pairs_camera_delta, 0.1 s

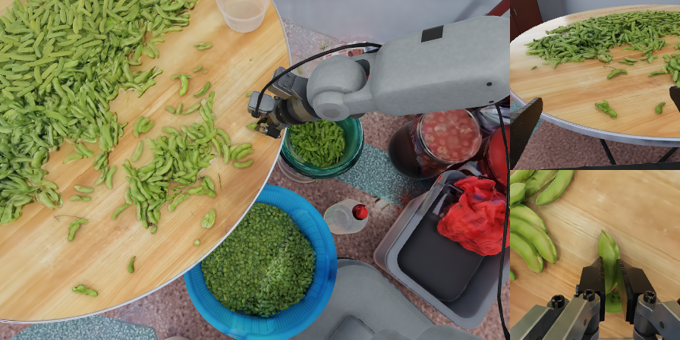R 8 -105 797, -39 9 92, 30 -93 21, 14. L -308 344 547, -51 -73 46, 85 -51 12, 100. Camera 1517, 1 -22 -97

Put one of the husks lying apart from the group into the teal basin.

R: position x=+5 y=-4 z=-25 rotation rx=+0.0 ry=-0.2 rz=+0.1 grip=-5
